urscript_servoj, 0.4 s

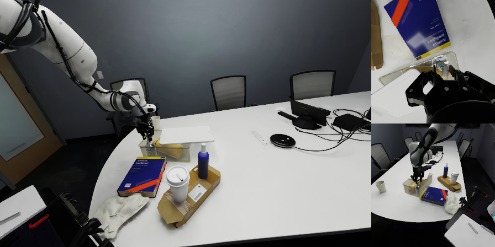R joints 9 43 2 -101 -5 144 13, 638 131 153, -1 -1 -100, -1 100 -1, 48. Camera 205 -480 590, 72 52 -46, 54 -84 -11
servoj([0.1610, 0.7509, 0.0384, -1.7696, -0.0929, 2.5217, 0.2350])
rq_move(115)

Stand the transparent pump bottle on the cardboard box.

servoj([0.1636, 0.7958, 0.0355, -1.7426, -0.0929, 2.5458, 0.2371])
rq_move(114)
